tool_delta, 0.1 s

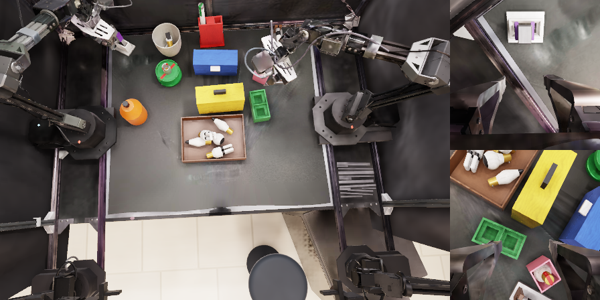R 116 822 402, -43 89 -14, -54 -13 83, 54. L -440 908 574, 1 100 1, 88 0 -47, 46. Camera 1020, 0 98 19, 100 0 0

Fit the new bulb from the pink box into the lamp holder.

R474516505507486486489 L500500500500500500501
